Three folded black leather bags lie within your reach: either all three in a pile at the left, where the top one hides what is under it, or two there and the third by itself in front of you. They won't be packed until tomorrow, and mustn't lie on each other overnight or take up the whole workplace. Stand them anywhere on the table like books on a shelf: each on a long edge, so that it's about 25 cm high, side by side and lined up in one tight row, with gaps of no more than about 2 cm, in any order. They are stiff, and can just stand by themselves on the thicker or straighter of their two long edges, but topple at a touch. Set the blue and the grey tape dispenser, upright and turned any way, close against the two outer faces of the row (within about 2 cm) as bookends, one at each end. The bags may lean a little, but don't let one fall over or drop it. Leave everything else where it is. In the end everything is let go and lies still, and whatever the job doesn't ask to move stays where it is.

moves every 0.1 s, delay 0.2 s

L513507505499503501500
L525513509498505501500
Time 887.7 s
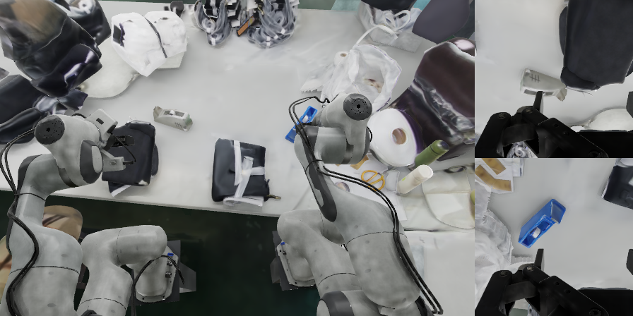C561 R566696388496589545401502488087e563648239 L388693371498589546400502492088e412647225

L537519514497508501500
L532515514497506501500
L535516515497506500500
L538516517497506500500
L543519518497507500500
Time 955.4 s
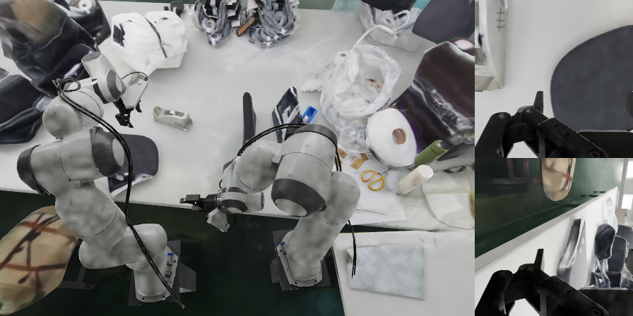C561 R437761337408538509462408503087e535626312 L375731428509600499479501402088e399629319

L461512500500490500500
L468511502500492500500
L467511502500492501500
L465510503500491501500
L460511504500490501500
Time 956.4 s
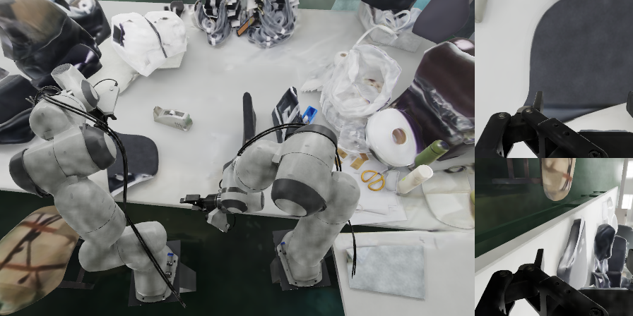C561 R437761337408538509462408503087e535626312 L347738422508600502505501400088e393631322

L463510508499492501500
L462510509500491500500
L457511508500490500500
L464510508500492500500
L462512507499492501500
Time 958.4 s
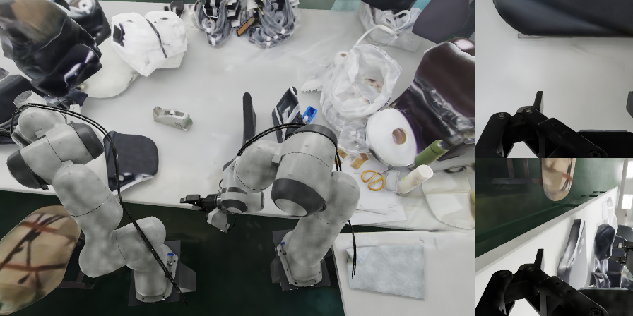C561 R437761337408538509462408503087e535626312 L305758411507600502537500407088e377644332

L511509501501504500500
L509506502501504500500
L508503502501504500500
L506501503501504500500
L506499503501504500500
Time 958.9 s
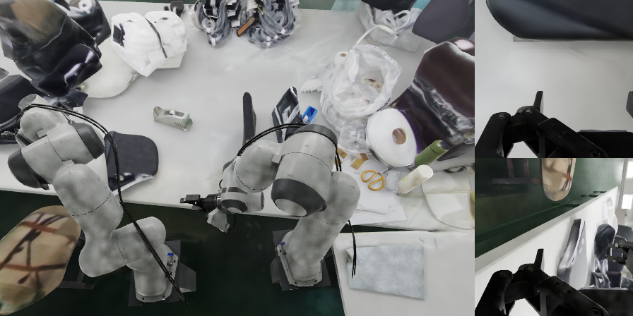C561 R437761337408538509462408503087e535626312 L307761410506600503537500407088e378644332

L506499503500504500500
L506499503500504499500
L505499503500503499500
L504499502
L502499501
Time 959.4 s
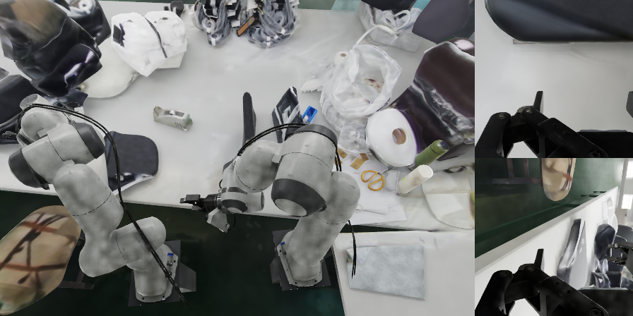C561 R437761337408538509462408503087e535626312 L308761411506600503535500406088e378644333

hold
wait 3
L504514499
L507529499500499500500
L508536500
L506546502
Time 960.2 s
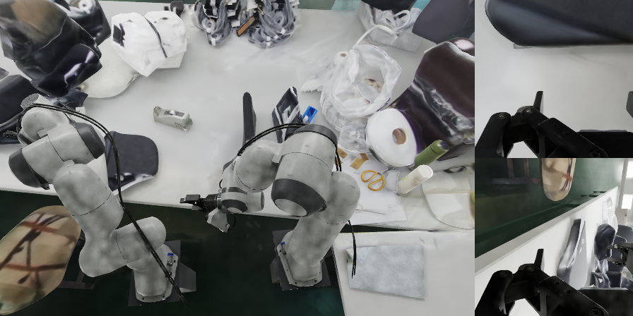C561 R437761337408538509462408503087e535626312 L309763411507600502534500406088e378644333

L504552504501498501500
L501541505
L499541506
L499541507
L503537510501501502500
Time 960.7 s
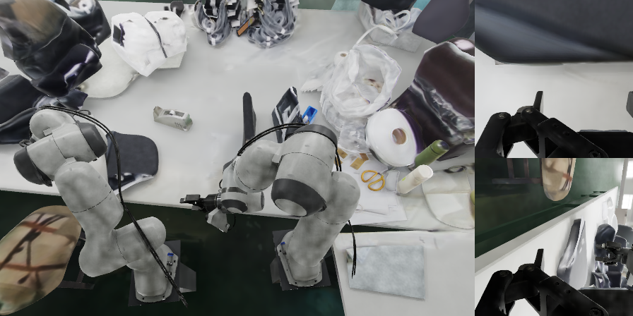C561 R437761337408538509462408503087e535626312 L314777410508600502536499407088e377648337

L508533512501503502500
L515523515501505502500
L519514518501506502500
L523508519501508503500
L526506519501509503500
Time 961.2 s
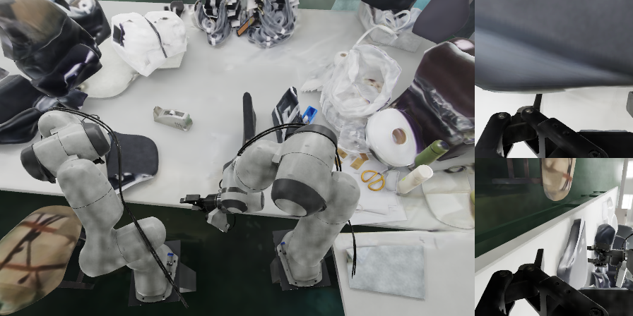C561 R437761337408538509462408503087e535626312 L319786413509600502532499405088e376652340

L533506520501513502500
L538506520500515502500
L542506518500517502500
L543505516499519502500
L544505512499519502500
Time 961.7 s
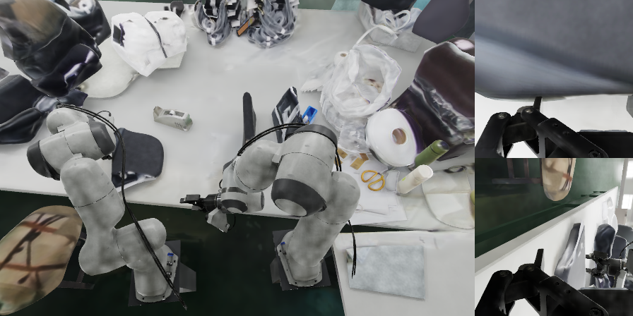C561 R437761337408538509462408503087e535626312 L330786421509600502518501402088e380652342

L544504509499520502500
L545504505499520502500
L545503503499520502500
L546503500500520502500
L546502498500520502500
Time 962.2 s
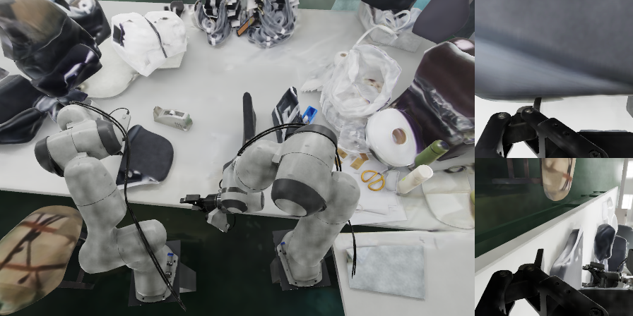C561 R437761337408538509462408503087e535626312 L345787426509600500495501400088e385651344

L546502495500520502500
L545502493500520503500
L544502491500520503500
L544502489499520503500
L544502486499520502500
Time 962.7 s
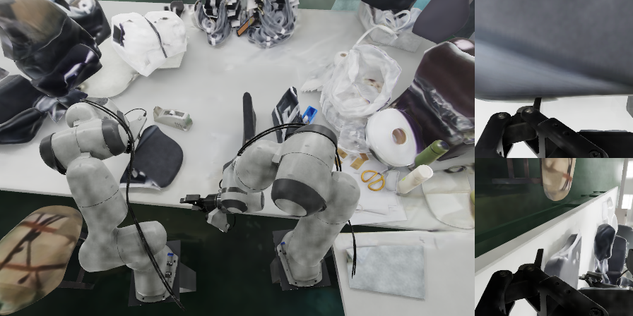C561 R437761337408538509462408503087e535626312 L362787428509600499472502404088e389649343

L544502484499520502500
L543502481500519502500
L542502478500519502500
L539502472500515502500
L536502467500512502500
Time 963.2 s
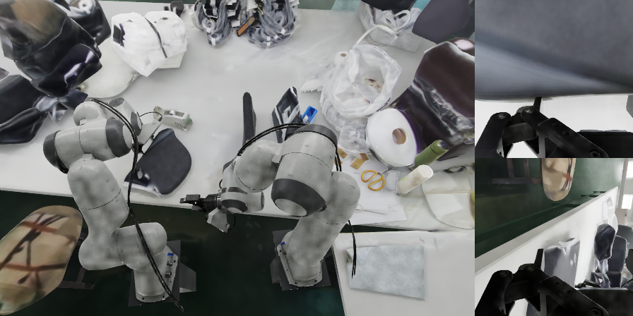C561 R437761337408538509462408503087e535626312 L378787425508600497451502413088e394645341

L531501461500508502500
L528501457499505502500
L527501454499503502500
L527500453499502502500
L528500453
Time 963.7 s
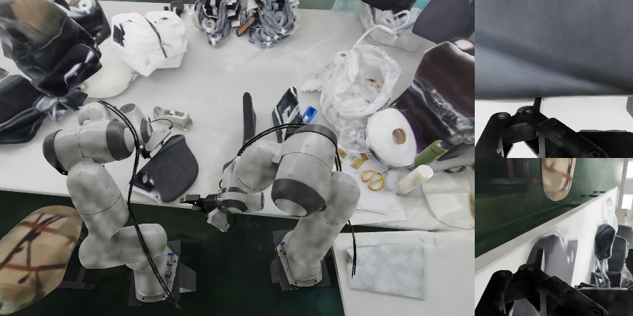C561 R437761337408538509462408503087e535626312 L389787415508600497443502418088e398640337

L529500453
L529500453
L530500453
L530500454
L530500454
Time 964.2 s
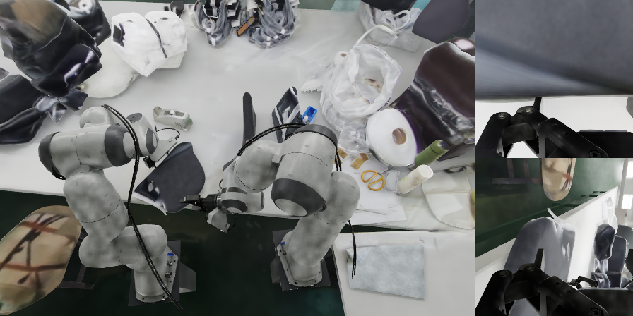C561 R437761337408538509462408503087e535626312 L398787402507600496441501420088e402635330

L531499455
L531499455
L531499455
L531499455
R514500497 L520498472
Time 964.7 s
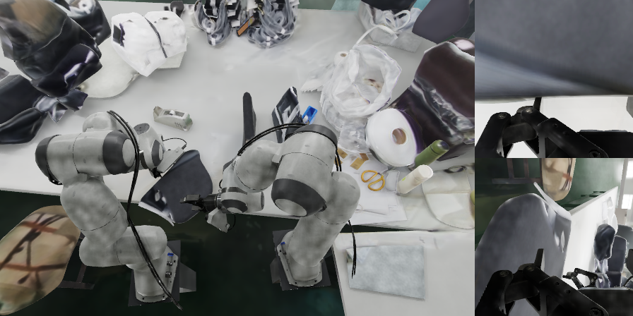C561 R437761337408538509462408503087e535626312 L407788388506600496440500420088e405631324

R529500494 L509498488
R543500491 L500498502
R538497492 L498499506
R537502493501499503500 L498499506
R537509493501499504500 L498499506
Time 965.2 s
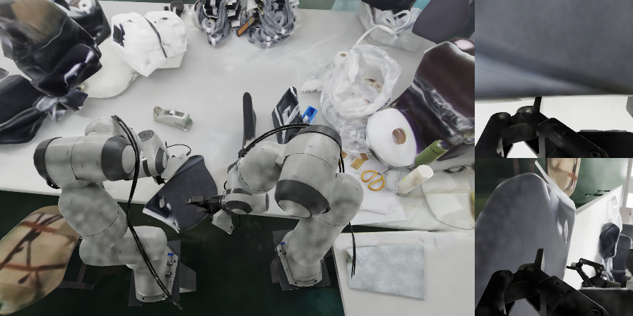C561 R445763336409541510459409504087e537625311 L411787382506600495440500420088e407629320

R530511495501499504500 L498499506
R524521497500499503500 L498499506
R516530499 L499499505
R510540501 L500500504
R506546502 L501500503
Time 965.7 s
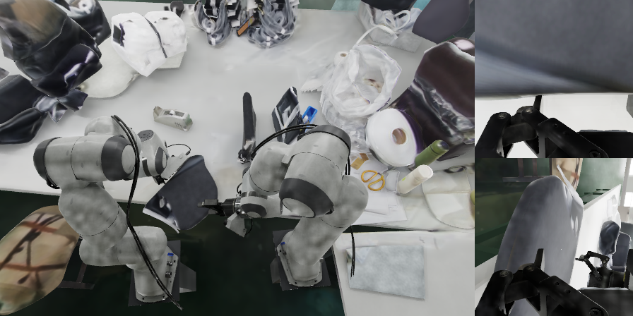C561 R456766334408539510461408503087e538626313 L410787383506600496441500419088e407629320

R504547503 L501501501
R500537503 L502501500
R498533504e471529542 L501502500
R498528504e477527538
R498524503
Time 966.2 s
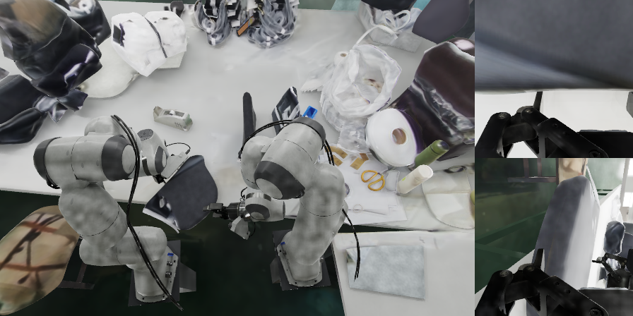C561 R459778334409539510461408503087e527632324 L411787384506600496442501418088e407629321

R498522502
R497520499
R497518498
R498517499
R499516500
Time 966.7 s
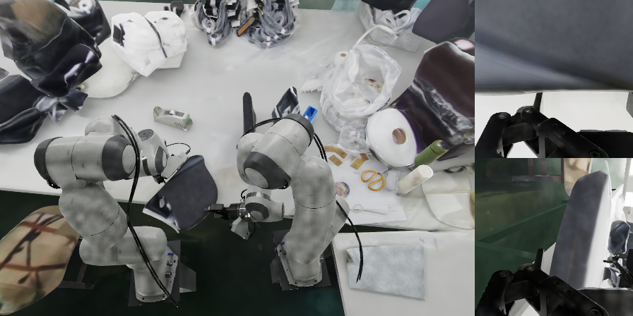C561 R459784335409539510461408503087e523637331 L411787383506600496442500418088e407630321

R499515500e493519525
R500512501e495516522
R500509501
R499507500
R498505498
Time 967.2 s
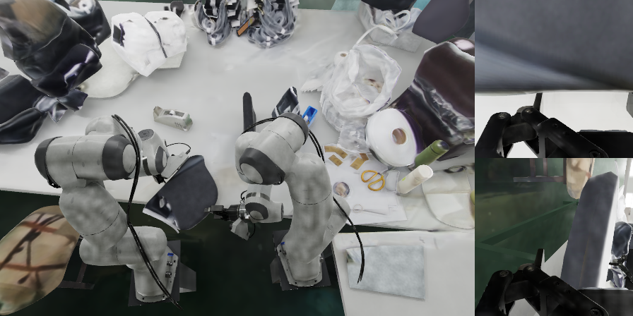C561 R459787336409540510461408503087e521640335 L411787384506600496442500418088e407630321

R498504497
R499505498
R500504500
R500503501
hold
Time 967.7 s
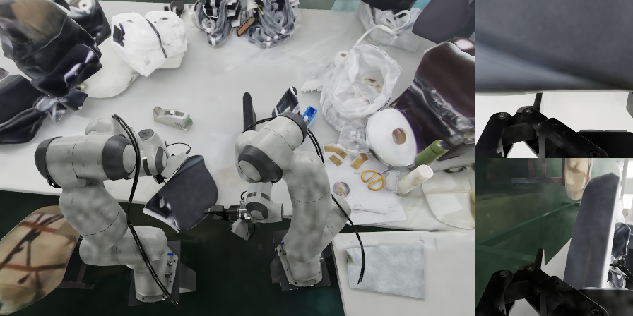C561 R458788335408538509462407503087e520642337 L411787384506600496442500418088e407630321

hold
hold
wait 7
R490498503 L490494507
R480498505 L479489515
R470499507 L471484521
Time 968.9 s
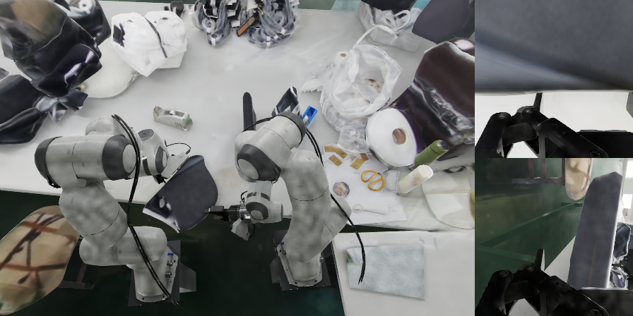C561 R458788335408538509462407503087e520643338 L410787384506600496442500418088e406630321

R464501507500500498500 L466481524
R461503506499500496500 L466477525499500499500
R460504505497501496500 L469475526498499499500
R470504502496501497500e496502498 L472473526
R482504500496502497500e498502501 L474472527498499498500
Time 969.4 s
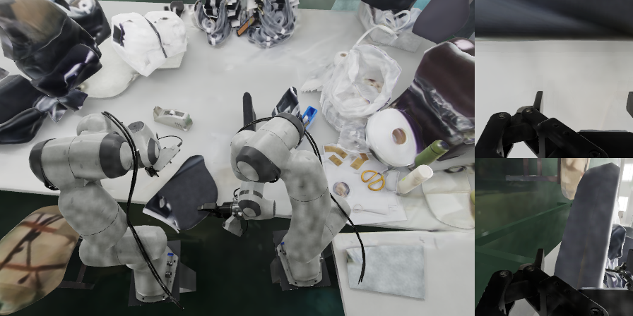C561 R447787339407537508463407499087e519643337 L399782393507600497444501417088e404630321

R491505500496503497460 L475472526498499498500
R494504502497504498460 L475472526498498498500
R494502503497503499460 L475473526497498498500
R493499503497503499460 L475473527497498498500
R493497503498503500460 L475474528497498498500
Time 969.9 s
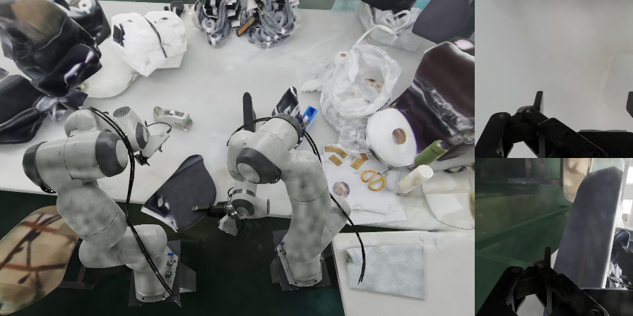C561 R445788338408539508461408500063e518643337 L389772404509600497446502416088e401630320

R495495502499502499460 L474476529497498497500
R500483502496502499460 L474479529497498497500
R504470503492502499460e527473480 L474481530497498497500
R506458505490503499460e537464469 L475482531497498497500
R510449506489502499460 L476482532497498497500
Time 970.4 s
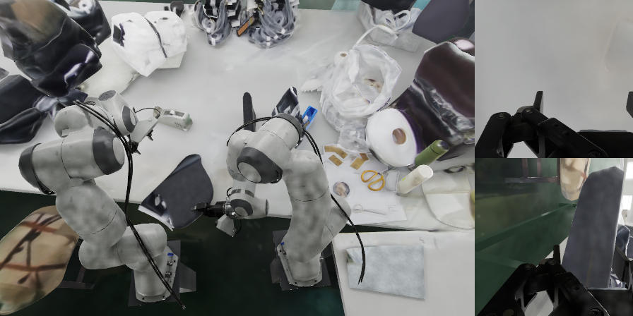C561 R442785339408538508462408505055e521641335 L379761413511599496450502414088e399630322

R507445508489502500460 L477482532497498497500
R503444507488502500460 L477483531498498497500
R504456503491501499460 L483488524498498497500
R500458502490500496460 L483488524498498496500
R497460501489499493460 L483487525498498496500
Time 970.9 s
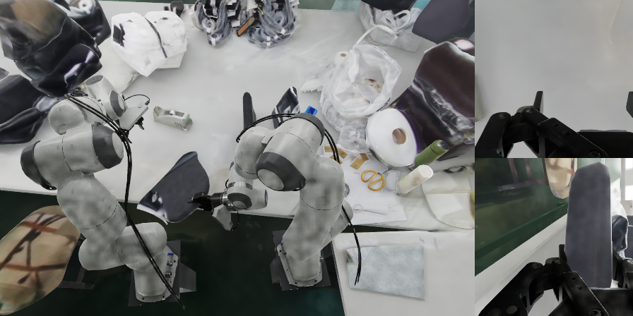C561 R440768344408538508464409520042e531631325 L370753423512599495453501412088e396633326

R498468499490498493460 L486490522498498496500
R492464503489498489460 L484488525498498496500
R487461507487499486461 L483486527498498496500
R487466506489499488490 L487490523498498496500
R488462509490499486490 L492495517499499497500
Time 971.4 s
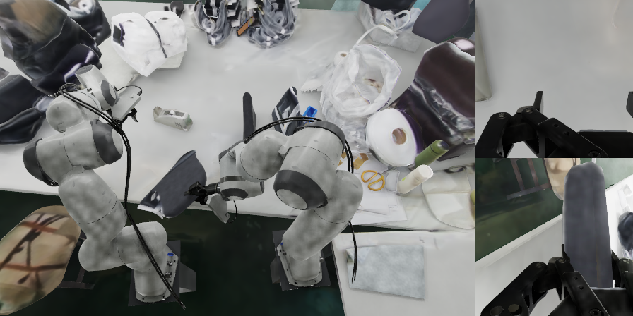C561 R438758347413549501454417531039e539625313 L364747430514599494455501411088e393636330

R490460511490498485490 L497500511499499497500
R492463511492498487490 L501503506499500497500
R497460514494496488490 L502503504499500497500
R502457516495494488490 L502502503499500497500
R506452520496492488490 L502502503
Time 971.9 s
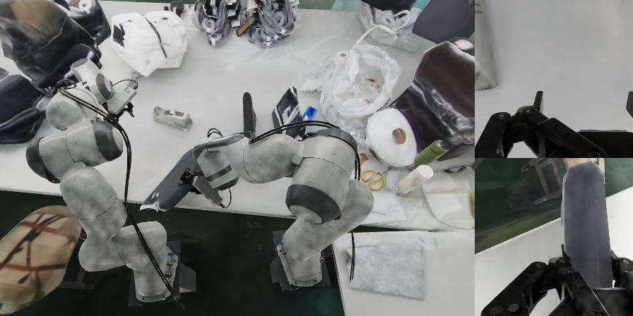C561 R436747352424565492437432538039e544623306 L361745434515599493455501410088e392639333

R504457517497495493490 L501502503
R506455517496494493490 L500502502
R508456516495492491490
R510453518494490489490
R507460515495493492490
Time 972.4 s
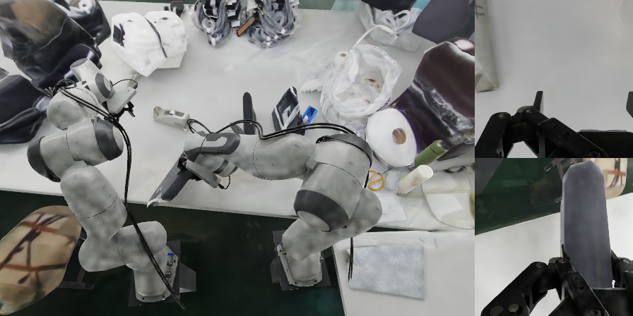C561 R439735360436575484425443533039e548622303 L361746434517598493456501410088e391640334

R508459517495493491490
R509458517495492490490
R510455519494490487490
R507462517495493490490
R509462518495493491490
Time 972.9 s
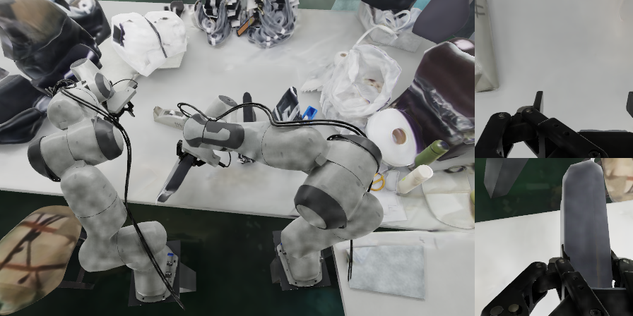C561 R443722367449583475415455527039e550622303 L361746435517598493456501410088e391640334

R512463518495493490490
R516461519494492489490
R512468516495494491490
R514466516495494491490
R517465514495494491490
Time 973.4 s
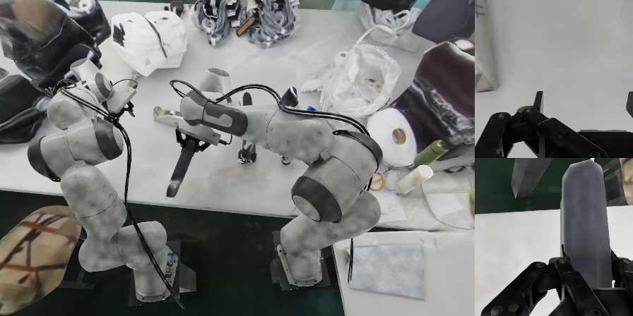C561 R448709374461587469408466520039e549622306 L361746435517598493455501410088e391640334

R522461514494493490490
R518466513495495492490
R520464514495495492490
R521463514495494491490
R524460514495493490490
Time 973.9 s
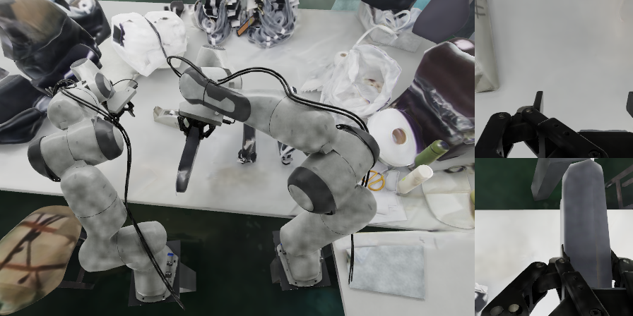C561 R455697378471589464404475515039e548623311 L362746435517598493455501411088e391640334

R520467513495495492490
R520466514495495492490
R522464515495495491490
R525461516495494490490
R520467515496495492490
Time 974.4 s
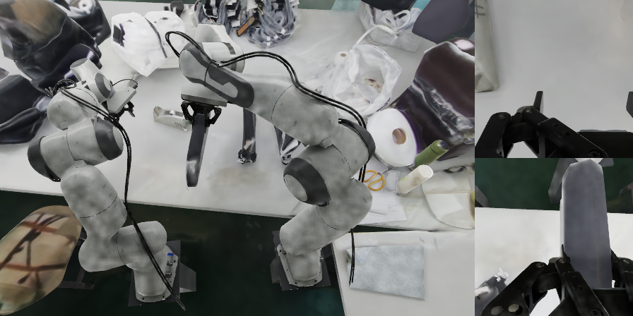C561 R463685382482590460402484508039e547624316 L362746435517598493455501410088e391640334

R522466515496495492490
R524466515495495491490
R529463516495494490490
R522470515496495492490
R527475516496496493490
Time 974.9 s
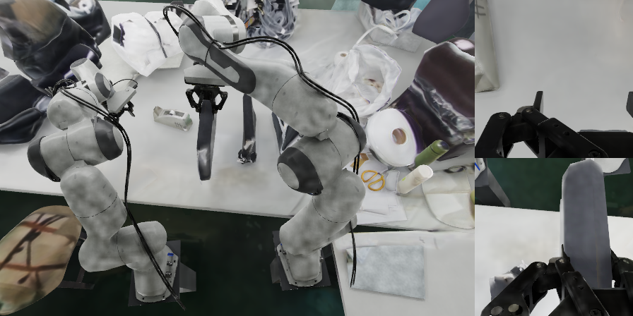C561 R472672386493590456400493502039e545626323 L362745435517598493455501410088e391640334

R533478515496496494490
R540479515496495494490
R546484514497496496490
R549489512498496497490
R552494510498496498490
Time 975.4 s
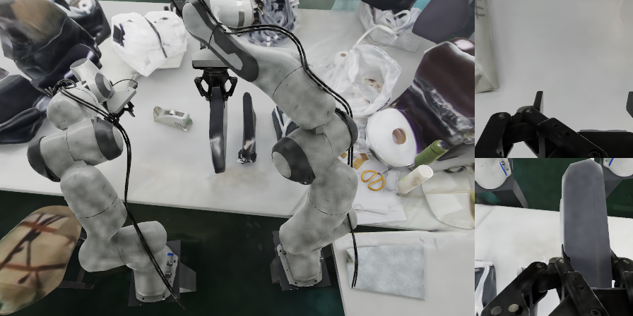C561 R483664391499589454400499500039e544628329 L362745434517598493455501410088e391640334

R542496505498497498490
R543496501498497498490 L507500508500499500500
R546496499498497498490 L515501515
R552497498498497498490 L522501522499498499500
R546498495498497498490 L519501523
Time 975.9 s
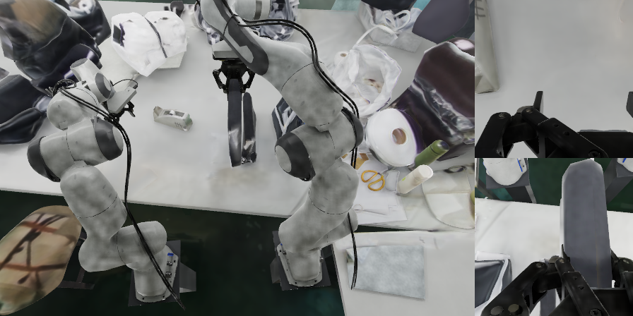C561 R497663397500589454400500499039e546628330 L363745435518598493455501411088e392640335

R548499495498497499490 L519503527499497499500
R549499494498497499490 L520505530498496499500
R553500494497497499490 L522506533498496499500
R545500493497498499490 L518507530498497499500
R544504497497498499490 L522507533498497498500
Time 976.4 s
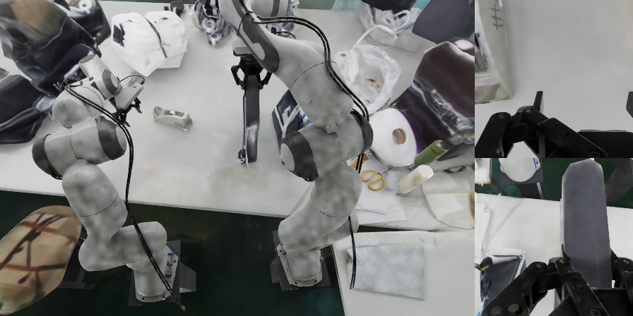C561 R513663400501589455400500499039e550627329 L371744441519598493457502410088e393642337

R544509501498497498490 L525507536498496498500
R539511502498497498490 L523507535498496498500
R529520510498497499490 L525507537498497498500
R519528517498497499490 L527507539498497498500
R512532521499497499490 L526507538498497499500
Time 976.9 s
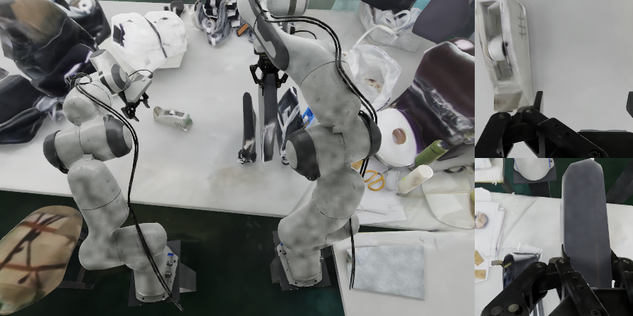C561 R527665403501589453400501499039e552627329 L380745449521598493460502409088e394647343

R508537526498497499490 L527508538498496499500
R506539528498497499490 L527508538498496499500
R506539529498498499490 L527508538498496498500
R506539530 L527509539498497498500
R506537530 L527509539499497498500
